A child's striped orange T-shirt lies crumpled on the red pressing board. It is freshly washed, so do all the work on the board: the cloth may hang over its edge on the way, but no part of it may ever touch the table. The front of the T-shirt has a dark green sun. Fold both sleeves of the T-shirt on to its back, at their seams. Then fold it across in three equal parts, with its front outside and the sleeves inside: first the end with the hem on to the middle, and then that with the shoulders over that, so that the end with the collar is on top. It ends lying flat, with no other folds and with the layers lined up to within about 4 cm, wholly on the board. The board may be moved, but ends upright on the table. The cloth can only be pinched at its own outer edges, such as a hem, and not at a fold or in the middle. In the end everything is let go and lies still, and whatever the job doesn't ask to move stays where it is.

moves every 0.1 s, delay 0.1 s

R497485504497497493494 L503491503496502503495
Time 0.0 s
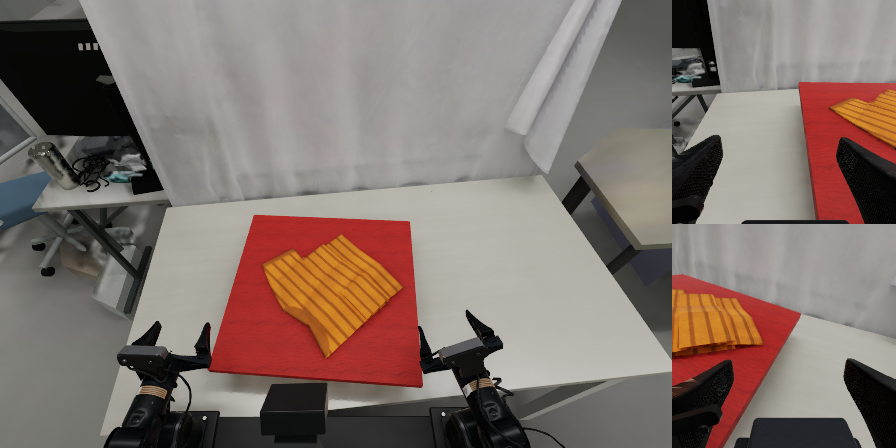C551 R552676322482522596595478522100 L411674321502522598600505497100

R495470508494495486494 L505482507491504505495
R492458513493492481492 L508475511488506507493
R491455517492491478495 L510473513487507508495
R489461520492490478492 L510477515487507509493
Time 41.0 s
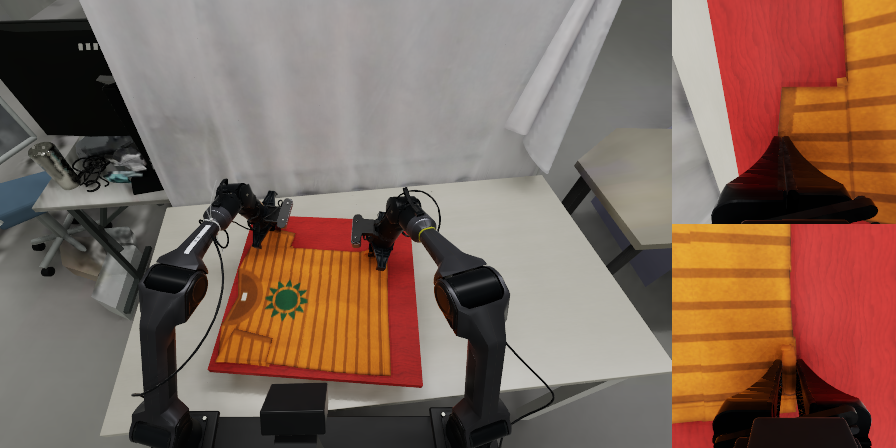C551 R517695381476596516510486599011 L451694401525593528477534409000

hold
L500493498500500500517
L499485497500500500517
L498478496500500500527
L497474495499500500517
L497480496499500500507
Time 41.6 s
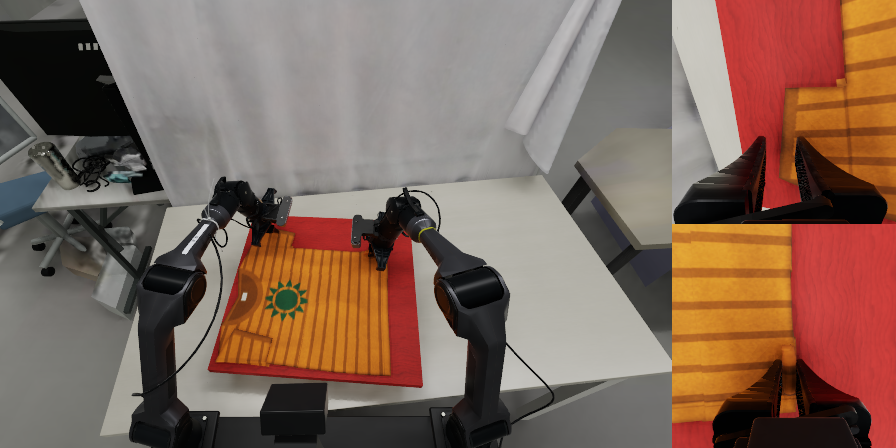C551 R517695381476596516510486599011 L451690401525592530476535410029

L497489497
L496495499
L496497499
L497497499
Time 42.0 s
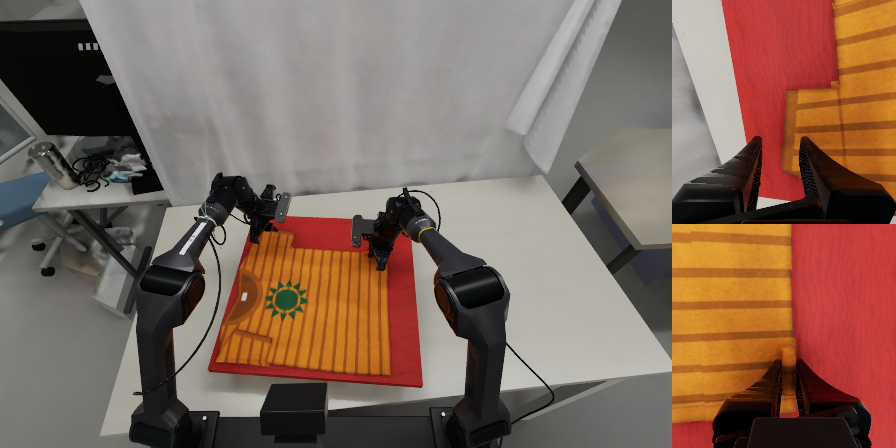C551 R517695381476596516510486599011 L451687400526592529476535410033

L497498499
L497498500
L498499500
L498500500
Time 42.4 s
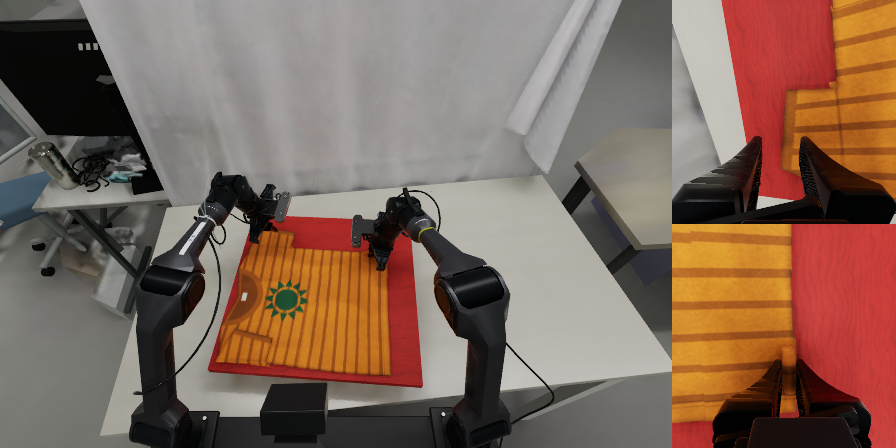C551 R517695380476596516510486599011 L451686400526592528476534409033

L498501500
L498501500
hold
L500503501
L501506502
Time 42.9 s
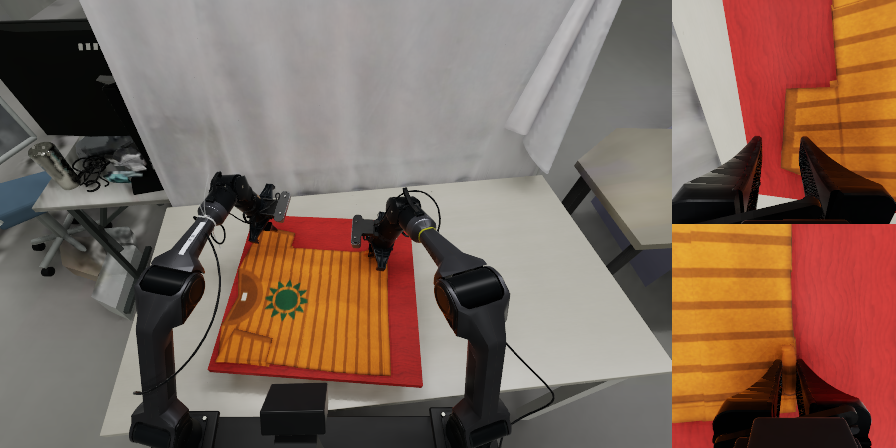C551 R517695380476596516510486599011 L451686400525593528476534409033

L501507502
L502509503
L503512503
L503512503
L503513503
L502515503
L502515502
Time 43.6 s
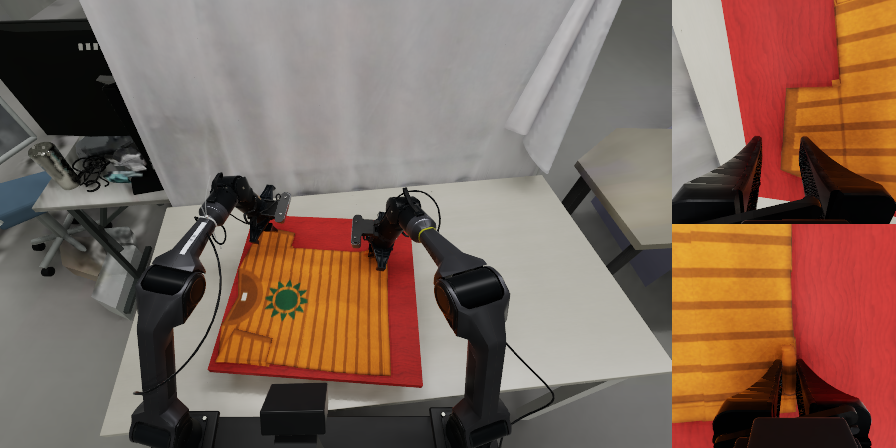C551 R517695380476596516510486599011 L451688400525593528477534409033

L502515502
L503515502
L503514502
L503515501
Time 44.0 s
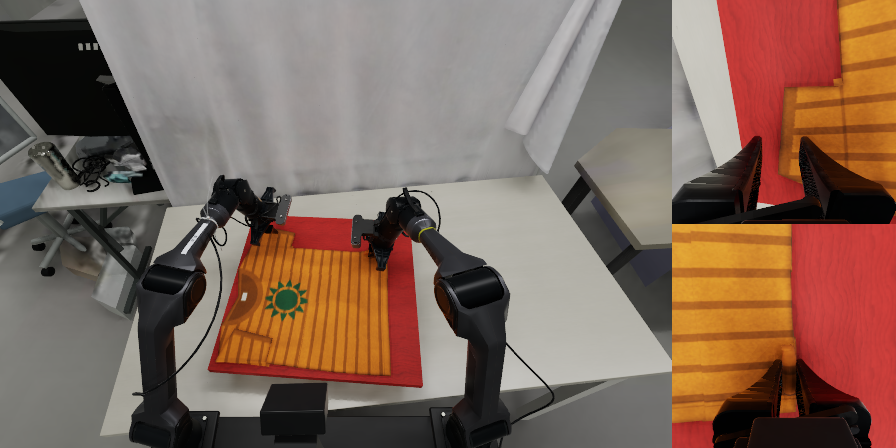C551 R517695380476596516510486599011 L451690401525593528477534409033

L503515501
L503514501
L503514501
L503515501
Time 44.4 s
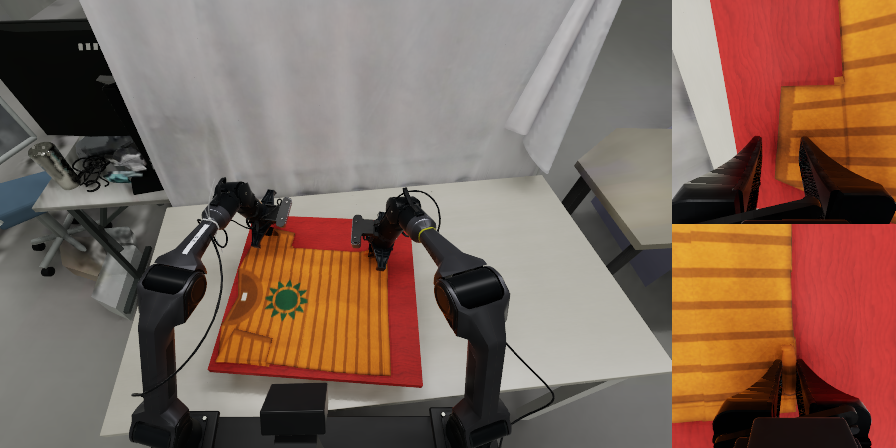C551 R517695380476596516510486599011 L450693401524593528477534409033

L503514501
L503512501
L503509500
L504508500
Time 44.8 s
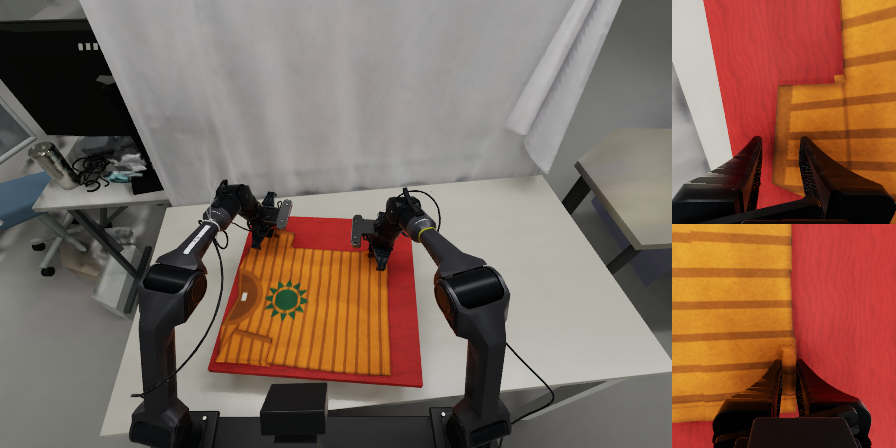C551 R517695380476596516510486599011 L450695401524593528477534409033

L504507500
L504507500
L503507499
L500500500500500500500
